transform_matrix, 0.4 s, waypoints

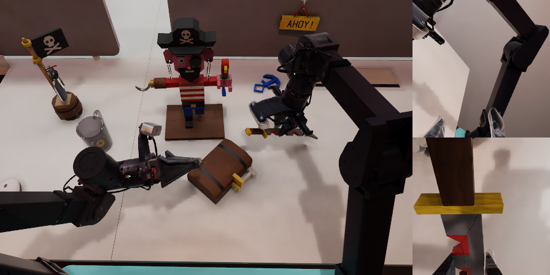R 391 -199 96, -14 12 -98, 94 33 -9, 22. L 230 19 204, 13 -98 13, -60 3 80, 36. Camera -21 -14 690, 54 2 -84, 2 -100 -1
right matrix: -0.312 0.940 -0.138 0.391 0.937 0.329 0.120 -0.199 0.158 -0.092 -0.983 0.096; gripper: 0.022
left matrix: 0.791 -0.599 0.126 0.230 0.180 0.031 -0.983 0.019 0.584 0.801 0.133 0.204; gripper: 0.036

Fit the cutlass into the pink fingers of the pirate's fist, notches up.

right matrix: -0.034 0.966 -0.257 0.339 0.936 0.121 0.330 -0.157 0.350 -0.229 -0.908 0.115; gripper: 0.000
left matrix: 0.790 -0.600 0.126 0.230 0.181 0.032 -0.983 0.019 0.586 0.799 0.134 0.204; gripper: 0.037
